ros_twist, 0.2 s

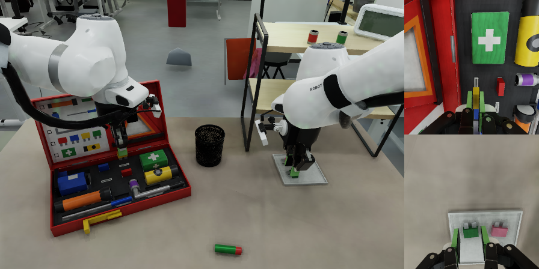R 475 -256 33, 0 0 -100, 99 12 0, 36. L 497 218 75, -1 0 -100, -93 -36 1, 8. Camera -83 26 582, 79 -4 -61, -2 -100 3

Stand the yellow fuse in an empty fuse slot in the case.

right_twist: {linear: {x: 0.001, y: 0.002, z: -0.051}, angular: {x: 0.01, y: 0.01, z: 0.00}}
right_gripper: {position: 0.036}
left_twist: {linear: {x: 0.001, y: 0.001, z: -0.047}, angular: {x: 0.00, y: 0.00, z: 0.00}}
left_gripper: {position: 0.000}
